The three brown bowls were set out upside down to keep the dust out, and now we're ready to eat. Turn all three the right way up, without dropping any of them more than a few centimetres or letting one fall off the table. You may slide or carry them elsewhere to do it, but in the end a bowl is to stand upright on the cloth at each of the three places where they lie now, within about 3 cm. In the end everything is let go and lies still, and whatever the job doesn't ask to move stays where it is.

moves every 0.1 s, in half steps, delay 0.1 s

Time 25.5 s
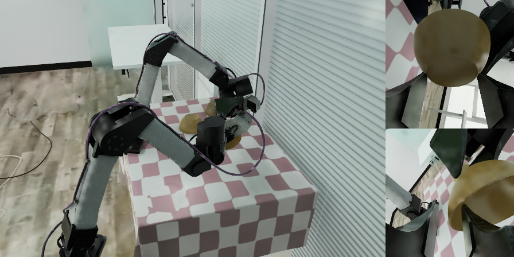C530 R516631479515497599570571492024 L526639489504522403487403477068

R498492498500496498482
R499490496501496496494
R498492498501494496494
R498492498501494496494
R496492499501494496494 L500502500502498500519
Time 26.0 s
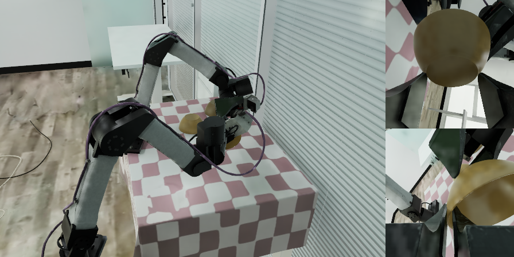C530 R516631479515497599569572492006 L525638489504522402486403478068

R496492499 L500504500502498500519
R496492499 L500504500502498500518
R502496498
R504498499
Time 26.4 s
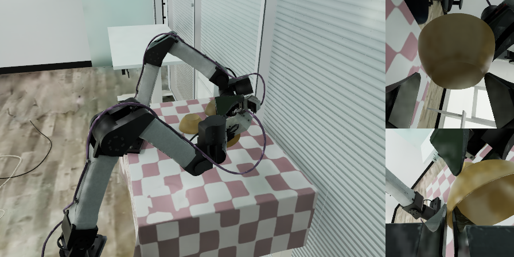C530 R515630479511497599570571495006 L526639489504523403488404477086

R504500499 L496500499
R504498499 L496500499
R500498498492504499494 L494494521
R496496497484502497494 L495490544
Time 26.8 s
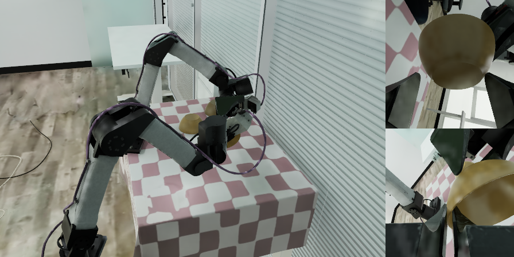C530 R515631479511497599570571494006 L526639490505523403488404477087

R488498496468502497494 L495486556
R479492494457500493494 L495484556
R467494490449500491494 L485488550504504501500
R455510488442500492494 L480488549508502499500
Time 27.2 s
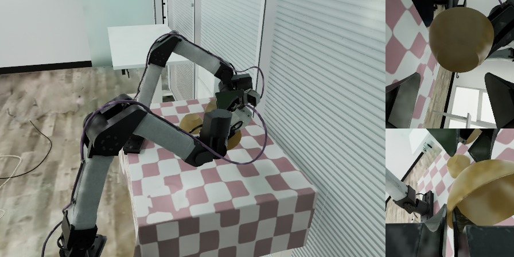C530 R515630478511509599573566486006 L528638499508524403484405475087

R438538485437500500494 L481486556515500494500
R427558478433500503494 L483488562522498491500
R418564468431500503494 L486488569524498490500
R413558463431500499494 L486486573526498488500
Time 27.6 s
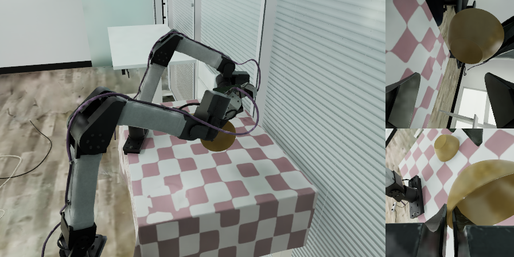C530 R509632479511533594577557471006 L527638508511532406481408467087

R406550458434500497494 L485482577527498486500
R402546455436500495494 L485482577527498486500
R428534459452502496494 L483478552520500491500
R432534458452502494494 L482476550520500491500
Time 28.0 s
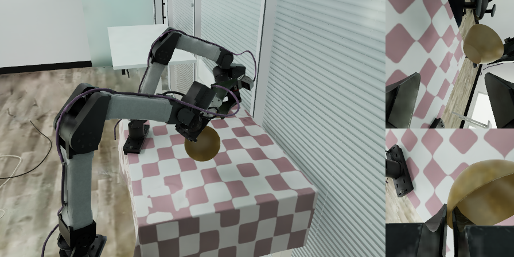C530 R495639477509558581579545459006 L528639521518543411476414454087

R430536456450504494494 L481474552520500489500
R436530459456504495494 L484472546518502489500
R426530459456502495494 L485468552518500487500
R425534453452502494494 L485468554520500487500
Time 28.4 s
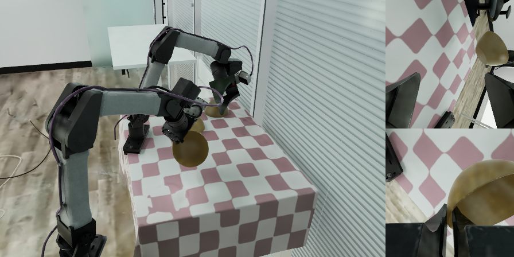C530 R485644475511573567582532452006 L528640531523551417473421445087

R437534453456504495494 L483470544518500489500
R427540451452502496494 L484470548520500487500
R428544445448504495494 L483470550521500485500
R440536449454506496494 L485468540518500489500
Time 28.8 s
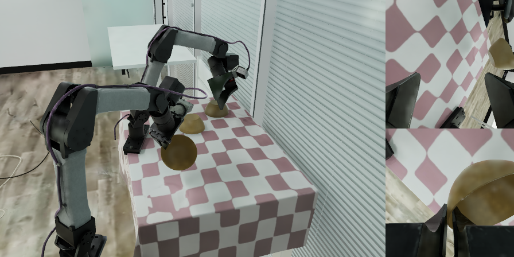C530 R476648473512583555584521450006 L527640538527556422471427438087

R436542449450506496494 L486468544520498487500
R438548445444510495494 L486470544523498486500
R434558446437508491494 L488470549527498482500
R430568446430508492494 L491470551530498479500
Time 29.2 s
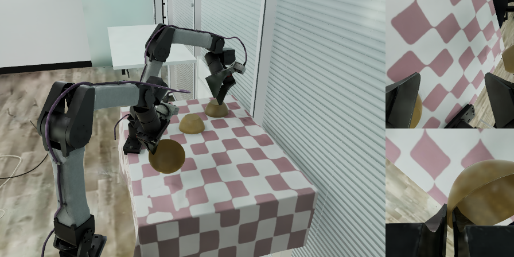C530 R464653471514592538586507450006 L526639547532562429470436430087

R444568438426508492494 L496474548532498477500
R454562434427510490494 L499478542532496477500
R467556432427510488494 L498482534534496477500
R471552430427508488494 L497488530534494477500
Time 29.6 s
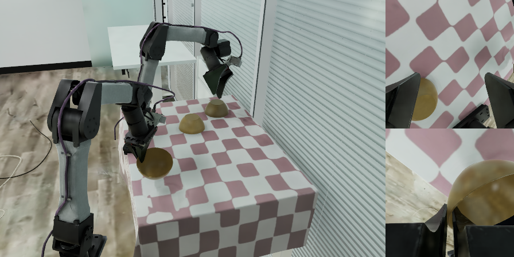C530 R456662471516597516587494451006 L526637553540568438467448421087

R481536432439506490494 L501488520527496482500
R489532433453506490494 L503486517523494484500
R495526434463506492494 L506488513520494487500
R496528440469506493494 L503490509518494489500
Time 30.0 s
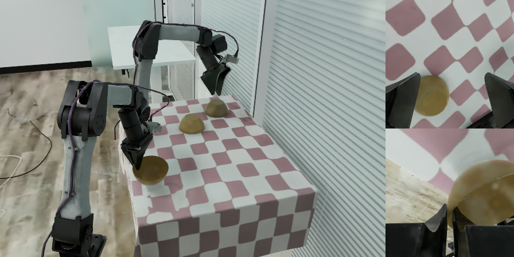C530 R454668470519598499586483452006 L525637556546572448465461415087

R494532440468504495494 L503486507516496489500
R492536442470504495494 L503484505512498492500
R492536442472502495494 L502484502507500493500
R493538446474502496494 L500486498505500495500
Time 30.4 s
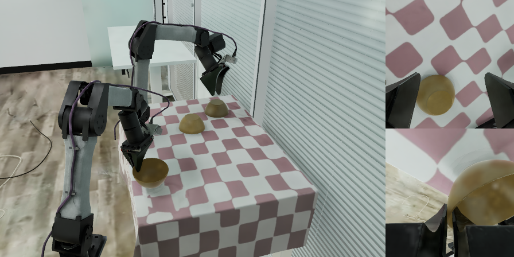C530 R454670469520598497585481452006 L525637557550573453466467412087

R496534453475502494494 L500486498
R497532455477502494494 L499486496
R497532455477502494494 L499486496
R495528455477502494494 L499488496
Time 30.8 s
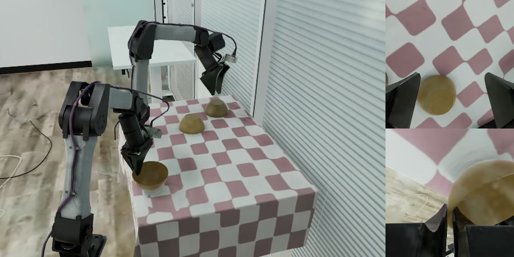C530 R453673468520598496585481452006 L525636558551573454466468411087

R496526453477502494494 L501494496
R496522453477502494494
R496520453477502494494
R496520453476502496494
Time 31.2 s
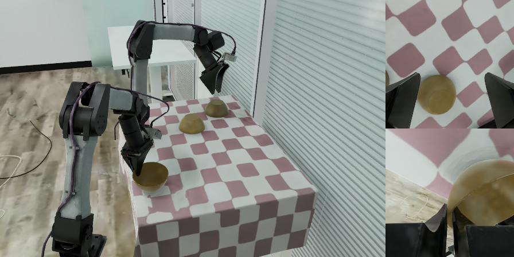C530 R453674468520598496585480452006 L525635557552573455466469411087

R496520453476502496494
R495516455478502496494
R496508463482502497494
R495504471486502500494
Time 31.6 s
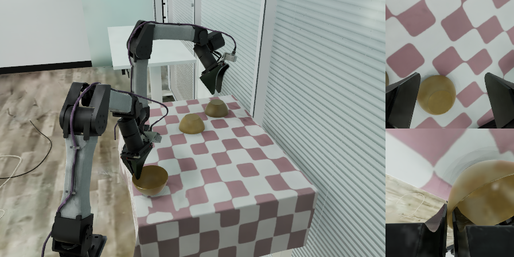C530 R453676465522597491585476453006 L525635557551573455465469411087

R497500479492502501494
R498498488
R499498494
R498498498
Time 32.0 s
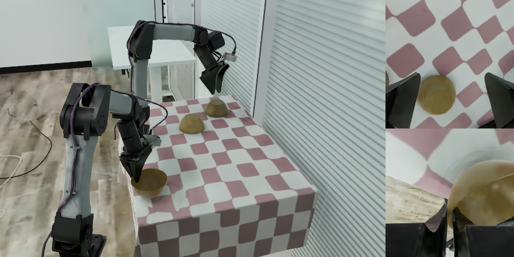C530 R453676462523596486584473453006 L525635557551573455465469411087

hold
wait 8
R500498502500500502530
R500498502500500502530
R500498502502500502524
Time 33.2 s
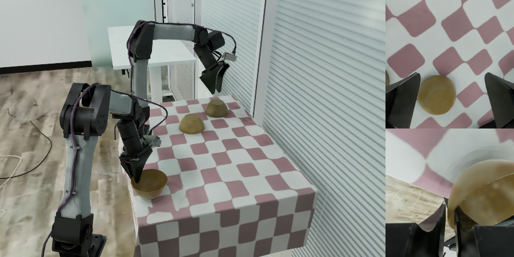C530 R453676462523596485584473453023 L526635557552573455465470411087

hold
R499498504
hold
R499498504
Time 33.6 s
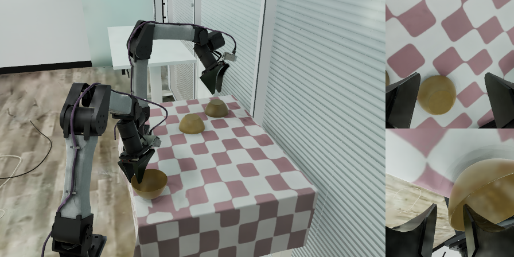C530 R453677462522596485584474453035 L526635557552573455465470411087

R497474504
R495450505
R492420509502500498540 L501506516508496503500
R491398515504500499540 L503512533515494505500
